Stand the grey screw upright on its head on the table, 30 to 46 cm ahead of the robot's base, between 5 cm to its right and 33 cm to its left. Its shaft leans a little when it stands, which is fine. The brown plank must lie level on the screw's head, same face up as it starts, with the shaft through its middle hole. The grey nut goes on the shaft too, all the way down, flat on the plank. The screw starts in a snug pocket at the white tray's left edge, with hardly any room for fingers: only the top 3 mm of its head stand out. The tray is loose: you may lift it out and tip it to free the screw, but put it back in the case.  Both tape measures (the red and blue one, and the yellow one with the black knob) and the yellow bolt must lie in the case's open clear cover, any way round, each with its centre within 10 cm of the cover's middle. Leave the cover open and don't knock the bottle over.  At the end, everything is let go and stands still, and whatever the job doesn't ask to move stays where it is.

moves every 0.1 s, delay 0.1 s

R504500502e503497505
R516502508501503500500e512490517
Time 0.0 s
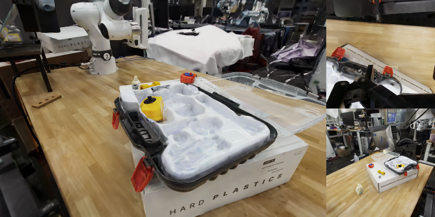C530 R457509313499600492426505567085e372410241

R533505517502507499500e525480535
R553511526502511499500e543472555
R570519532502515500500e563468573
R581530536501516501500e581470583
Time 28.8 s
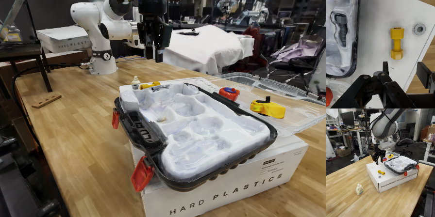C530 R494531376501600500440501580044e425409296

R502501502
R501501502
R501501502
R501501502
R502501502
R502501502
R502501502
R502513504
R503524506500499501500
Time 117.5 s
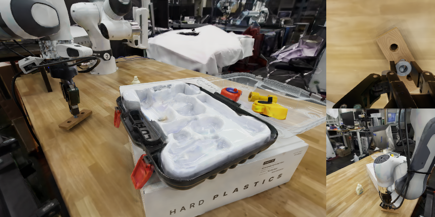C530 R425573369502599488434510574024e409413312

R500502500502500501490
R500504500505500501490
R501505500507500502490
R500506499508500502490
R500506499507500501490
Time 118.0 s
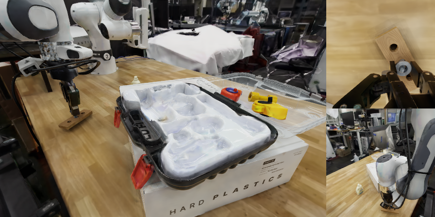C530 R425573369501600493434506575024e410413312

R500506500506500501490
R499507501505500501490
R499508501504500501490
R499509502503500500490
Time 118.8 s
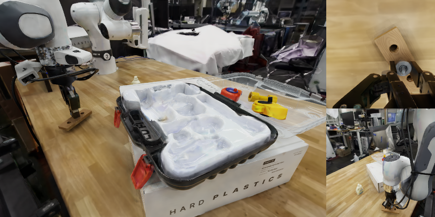C530 R426575368499600501434499575024e412414312

R499507503
R499507503
R499507503
R499506503
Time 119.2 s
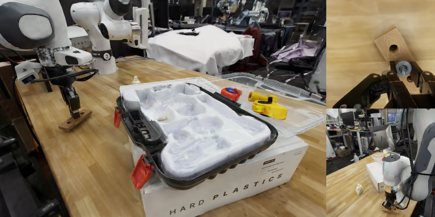C530 R426575368499600501434499575024e412414312

R499505503
R500503503
R500501504
R500500503
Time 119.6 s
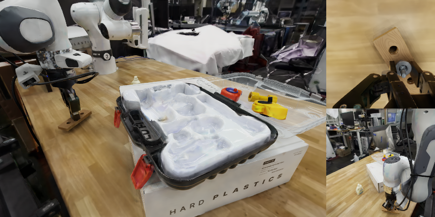C530 R425577368499600501434499575024e412415314

R500499502
hold
hold
hold
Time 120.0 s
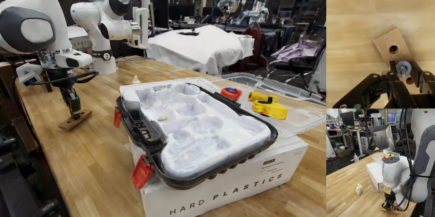C530 R425577369499600501434499575024e412415314

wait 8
R500500499500500501520
R500500499500500501520
R500500499500500501520
R500500500500500501513
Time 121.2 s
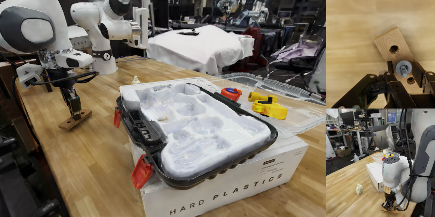C530 R425577369499600501434499575035e412415314

R500489500
R500479500
R500463500500499500506
R500449500500499499506
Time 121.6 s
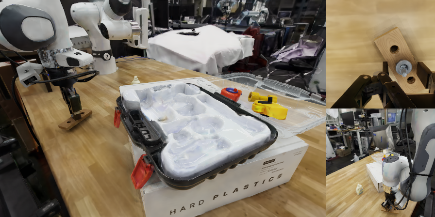C530 R426575369499600500434499575045e412414312

R500445499500499499511
R499447497500499499507
R498458494501500499509
R497468492
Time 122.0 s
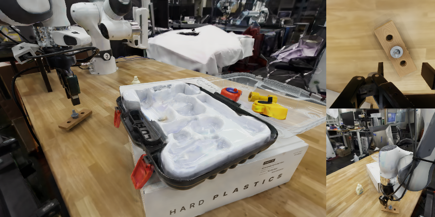C530 R426562371499600499434500575057e409408302

R496481492
R496490492
R496496494
R496498494
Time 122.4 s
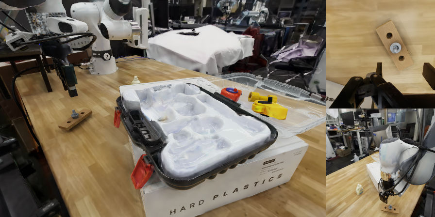C530 R426556370500600500434500575060e406405295

R497498495
R497498496
R497498497
R498498498
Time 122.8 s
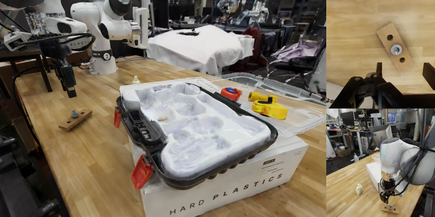C530 R426556369500600500434500575060e406405295

R499498499
hold
hold
hold
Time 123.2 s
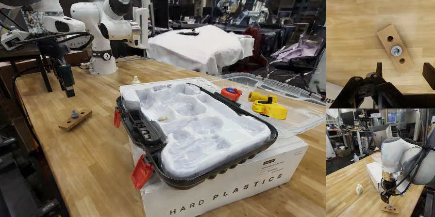C530 R425556368500600500434500576060e406405294

hold
hold
hold
hold
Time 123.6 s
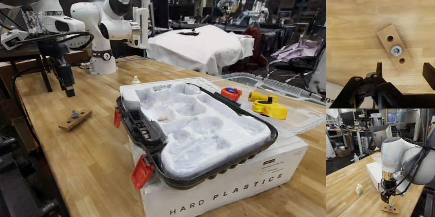C530 R425555368500600500434500575060e406404293

hold
hold
hold
hold
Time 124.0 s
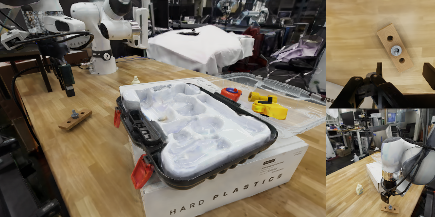C530 R425555368500600500434500575060e406404293

hold
hold
hold
hold
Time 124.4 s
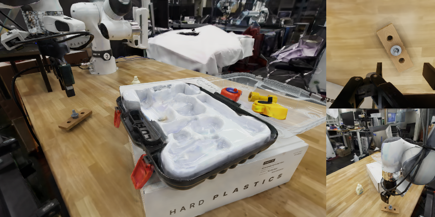C530 R425555368500600501434499575060e406404293

hold
hold
hold
hold
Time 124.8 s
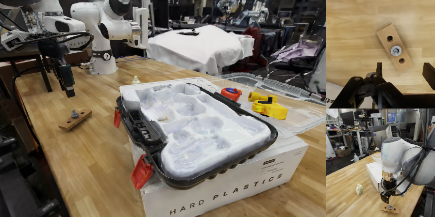C530 R425556368500600501434500575060e406405294

done
